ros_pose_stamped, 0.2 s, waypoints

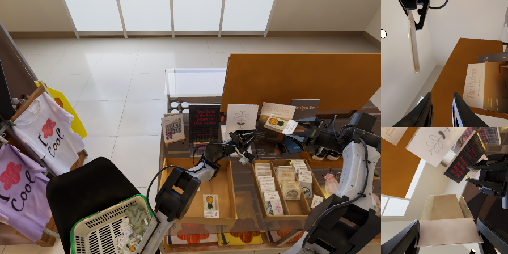R 414 -346 336, 72 61 -34, -70 59 -41, 59. L 467 -236 248, 28 -88 37, 10 -36 -93, 24. Camera -51 53 876, 67 -4 -74, -4 -100 2
right_pose: {position: {x: 0.4138, y: -0.3458, z: 0.3355}, orientation: {x: -0.447, y: 0.686, z: 0.072, w: 0.569}}
right_gripper: {position: 0.0595}
left_pose: {position: {x: 0.4672, y: -0.2359, z: 0.2484}, orientation: {x: -0.091, y: 0.552, z: -0.820, w: 0.119}}
left_gripper: {position: 0.0244}

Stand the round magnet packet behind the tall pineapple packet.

right_pose: {position: {x: 0.4211, y: -0.3519, z: 0.3186}, orientation: {x: -0.500, y: 0.670, z: 0.032, w: 0.548}}
right_gripper: {position: 0.0526}
left_pose: {position: {x: 0.4706, y: -0.2152, z: 0.2680}, orientation: {x: -0.146, y: 0.550, z: -0.819, w: 0.076}}
left_gripper: {position: 0.0255}
